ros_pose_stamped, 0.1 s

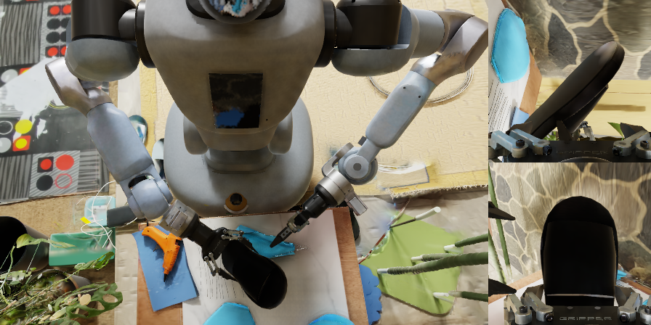R 352 21 529, 53 78 -34, 81 -58 -7, 82. L 305 80 560, 64 -74 -19, 12 -14 98, 103. Camera 369 5 1441, -31 1 -95, 1 100 1
right_pose: {position: {x: 0.3520, y: 0.0208, z: 0.5292}, orientation: {x: -0.738, y: -0.357, z: -0.495, w: 0.288}}
right_gripper: {position: 0.0818}
left_pose: {position: {x: 0.3051, y: 0.0803, z: 0.5603}, orientation: {x: 0.723, y: 0.269, z: 0.222, w: 0.596}}
left_gripper: {position: 0.1030}

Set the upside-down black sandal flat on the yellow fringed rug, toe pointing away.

right_pose: {position: {x: 0.3801, y: 0.0314, z: 0.5397}, orientation: {x: -0.705, y: -0.454, z: -0.517, w: 0.168}}
right_gripper: {position: 0.0411}
left_pose: {position: {x: 0.3305, y: 0.0856, z: 0.5675}, orientation: {x: 0.725, y: 0.355, z: 0.237, w: 0.540}}
left_gripper: {position: 0.1034}
